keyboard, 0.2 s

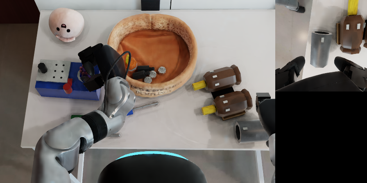R 262 784 259, 3 99 10, -18 -9 98, 60, tips -18 47 129, -20 118 126, -50 44 58. L -148 775 392, -82 56 10, 20 12 97, 25, tips 9 67 123, 11 101 130, 46 41 54. Camera 849, -3 92 40, 100 3 0

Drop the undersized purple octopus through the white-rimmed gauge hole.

R> z6 L> x6
